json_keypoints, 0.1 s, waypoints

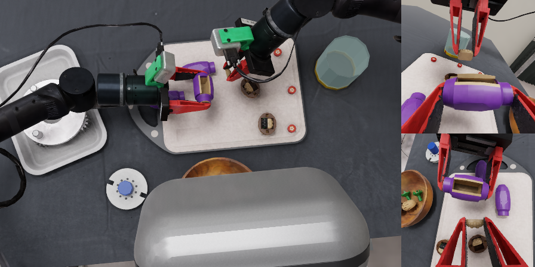R 419 -54 136, -26 58 -78, 97 12 -23, 20. L 395 7 112, -9 -98 -16, -93 2 38, 67. Camera 154 39 1038, 17 -2 -99, -12 -99 0
{"right": {"points": [450.2, -123.3, 228.7, 400.1, -56.4, 140.3, 438.6, -51.7, 131.0]}, "left": {"points": [404.8, 125.4, 130.7, 354.3, 8.2, 128.3, 434.8, 6.5, 95.4]}}

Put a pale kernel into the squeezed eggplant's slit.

{"right": {"points": [455.1, -95.8, 255.8, 407.4, -16.4, 177.7, 438.2, -16.5, 165.8]}, "left": {"points": [404.1, 125.7, 130.0, 372.5, 8.1, 120.2, 415.2, 7.0, 103.2]}}
